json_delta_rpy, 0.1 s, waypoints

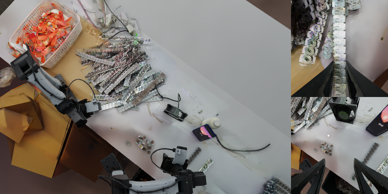R 293 -351 185, 18 47 -86, 71 -67 -22, 68. L 87 84 23, 43 -19 -88, -33 -94 4, 29. Camera 251 -194 1323, 9 13 -99, 83 -56 0

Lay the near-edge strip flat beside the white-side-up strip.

{"right": {"position": {"x": -3.4, "y": 31.4, "z": 11.4}, "rotation": {"roll": 11.4, "pitch": 7.2, "yaw": -4.3}, "grip": 0.70}, "left": {"position": {"x": 2.5, "y": -12.7, "z": 27.9}, "rotation": {"roll": -6.8, "pitch": -0.2, "yaw": 0.3}, "grip": 0.01}}
